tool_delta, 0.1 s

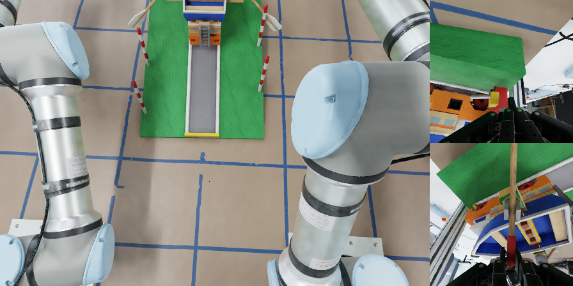R 34 609 771, -50 78 39, -49 13 -86, 17. L -200 760 947, 79 59 16, -20 0 98, 0. Camera 900, 1 92 39, 100 -1 0

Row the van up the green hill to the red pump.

R500500500500500500501 L500501516500500500501
